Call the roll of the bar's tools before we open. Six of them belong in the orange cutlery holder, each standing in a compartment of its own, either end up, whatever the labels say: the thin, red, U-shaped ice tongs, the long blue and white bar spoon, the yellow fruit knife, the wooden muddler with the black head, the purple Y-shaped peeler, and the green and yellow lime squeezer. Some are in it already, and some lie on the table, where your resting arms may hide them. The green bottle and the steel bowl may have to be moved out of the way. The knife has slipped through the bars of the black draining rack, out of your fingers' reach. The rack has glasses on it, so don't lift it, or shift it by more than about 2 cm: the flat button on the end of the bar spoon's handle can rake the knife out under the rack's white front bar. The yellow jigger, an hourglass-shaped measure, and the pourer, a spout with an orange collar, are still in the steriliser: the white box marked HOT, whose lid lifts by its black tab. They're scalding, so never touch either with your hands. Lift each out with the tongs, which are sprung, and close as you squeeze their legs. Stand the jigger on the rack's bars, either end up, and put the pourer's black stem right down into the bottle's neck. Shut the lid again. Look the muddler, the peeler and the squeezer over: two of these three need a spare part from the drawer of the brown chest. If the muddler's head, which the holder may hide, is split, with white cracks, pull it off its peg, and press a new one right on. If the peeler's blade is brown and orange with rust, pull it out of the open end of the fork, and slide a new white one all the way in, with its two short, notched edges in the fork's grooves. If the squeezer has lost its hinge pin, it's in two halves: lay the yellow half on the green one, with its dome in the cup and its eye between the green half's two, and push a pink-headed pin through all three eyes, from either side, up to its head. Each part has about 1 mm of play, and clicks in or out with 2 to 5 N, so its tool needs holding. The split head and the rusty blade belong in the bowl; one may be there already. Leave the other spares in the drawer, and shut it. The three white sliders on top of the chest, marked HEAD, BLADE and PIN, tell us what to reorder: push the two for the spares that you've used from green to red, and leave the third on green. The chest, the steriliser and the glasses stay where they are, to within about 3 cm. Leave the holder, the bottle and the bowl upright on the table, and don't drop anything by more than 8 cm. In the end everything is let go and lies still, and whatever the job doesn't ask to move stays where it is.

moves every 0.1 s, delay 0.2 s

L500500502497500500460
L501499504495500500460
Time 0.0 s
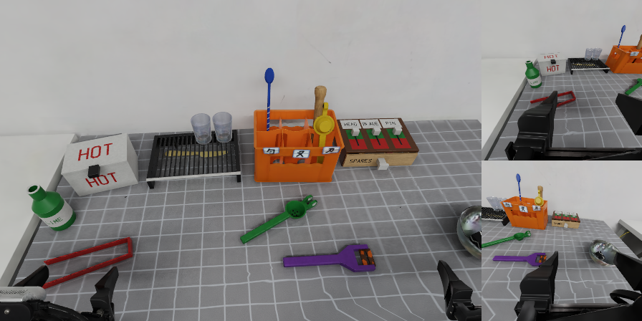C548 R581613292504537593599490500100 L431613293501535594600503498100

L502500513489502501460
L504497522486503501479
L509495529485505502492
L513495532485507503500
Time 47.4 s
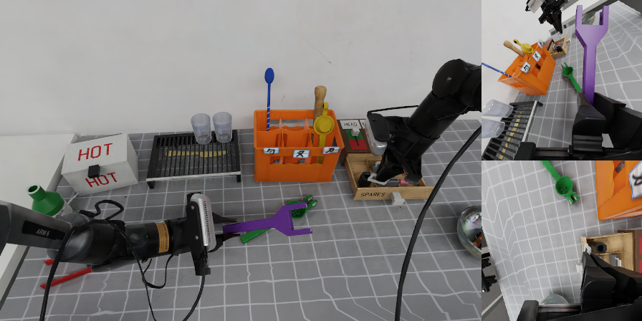C548 R564625340474596495517510598003 L491630318581547536513547412018

R475489484497511512499 L499506497
R472487481496513514499 L499506497
R469485477494515516499 L499505498
R468484477494516517499 L500503498
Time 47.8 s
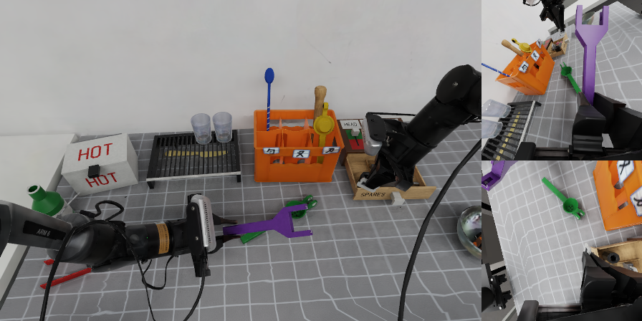C548 R556622334461592494526517595003 L491631317581547535512545412018

R468483477494516517499
R469483478493517516499
R471483479493517516499
R473483480492517516499
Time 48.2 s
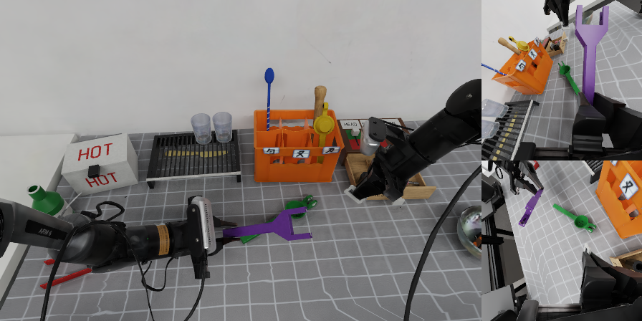C548 R546618326446584496538529588003 L491632317581548535511545411018

R476483481492517516499
R477483481492517515499
R479484482492517515499
R480484483491517515499
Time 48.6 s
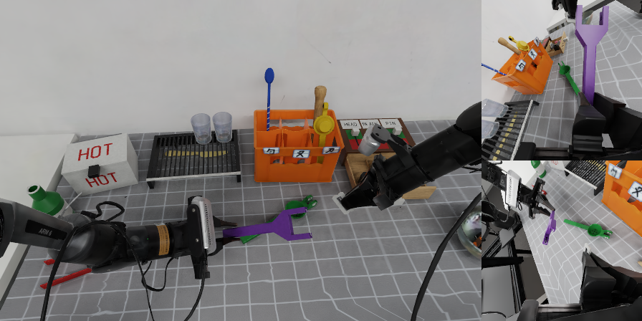C548 R538613318432574500548544576003 L491632317581548534511545411018

R482485485491517514499
R485486486491517513499
R490489491494512510499
R492490493494511509499
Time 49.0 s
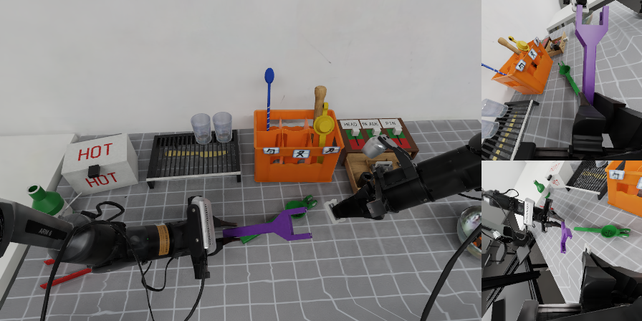C548 R532609312423563506553558562003 L491632317581548534511545411018

R492491494495510509499
R493492494495510508499
R492494496496508507499
R491496498497506505499
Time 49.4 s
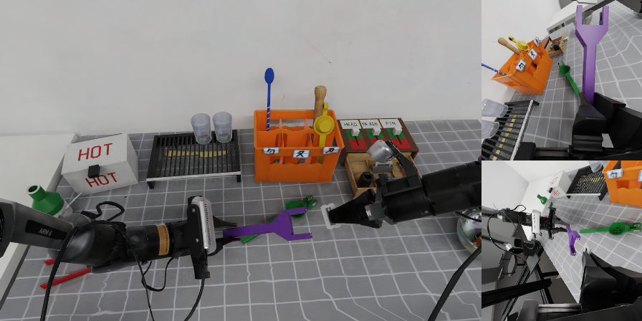C548 R529607309418557512554567551003 L491632317581548534511545411018

R492497499498505504499
R492498500499504503499
R492499501499503503499
R494498502
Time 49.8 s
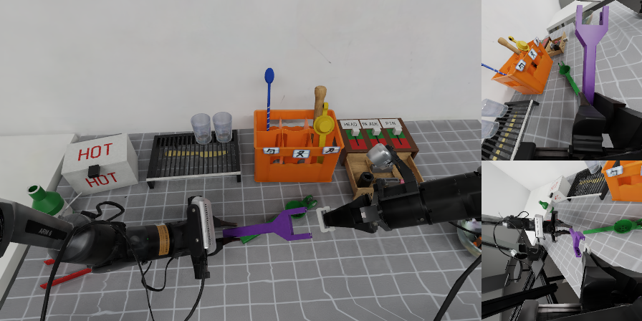C548 R527607308417554514554571545003 L491632317581548534511545411018

R497498502
R498498501
R499499501
hold
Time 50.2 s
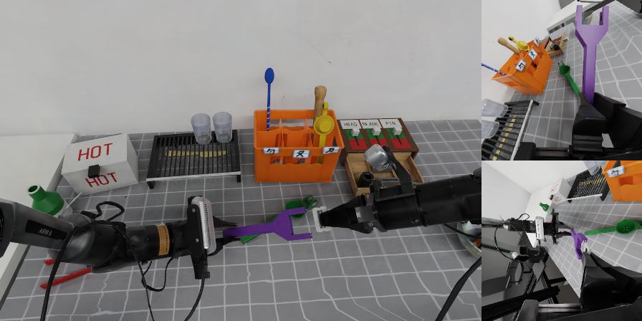C548 R525607308416552516553572544003 L491632317581548534511545411018

R499499501
hold
hold
hold
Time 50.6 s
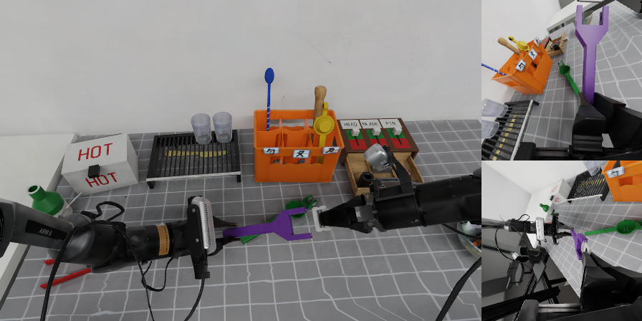C548 R525607308416552516553573543003 L491632317581548534511545411018

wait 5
R499501500
R498502500
R498502500
R499502500
